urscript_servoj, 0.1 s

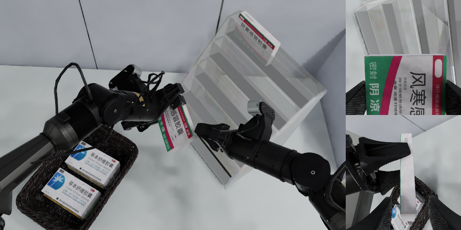R joints 20 64 -45 63 30 -18, 285 -100 309, 57 70 -44, 16 -62 -77, 39. L joints -40 99 -85 -13 39 -51, 361 -21 273, 42 -54 -73, 22 -72 66, 73. Camera -20 -7 897, 50 -3 -86, 1 -100 4
servoj([0.3475, 1.1146, -0.7807, 1.1005, 0.5170, -0.3061]) # right
rq_move(155) # right
servoj([-0.6924, 1.7236, -1.4871, -0.2315, 0.6767, -0.8947]) # left
rq_move(67) # left

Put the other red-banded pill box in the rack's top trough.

servoj([0.3619, 1.1361, -0.7905, 1.1118, 0.5009, -0.3176]) # right
rq_move(154) # right
rq_move(78) # left
